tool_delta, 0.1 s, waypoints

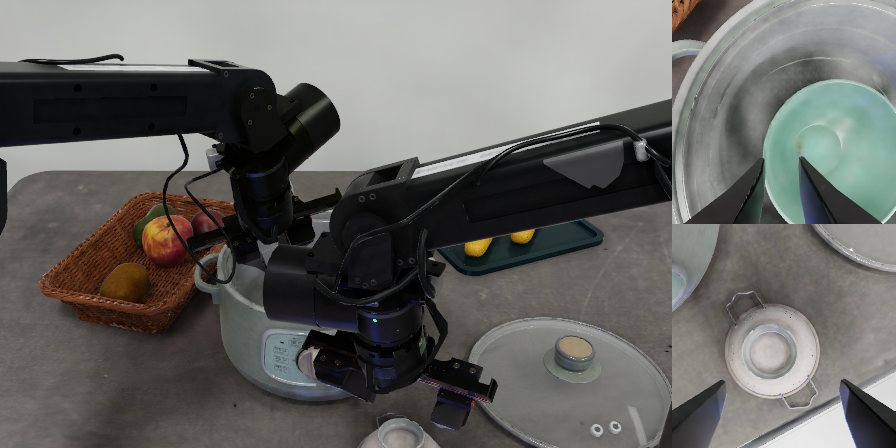R 65 477 473, 17 94 30, 89 -1 -46, 67. L -73 434 660, 1 91 42, 94 -15 31, 17. Camera 581, 0 50 86, 100 0 0

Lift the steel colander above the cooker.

R505490529501500499501 L499500499499500499501
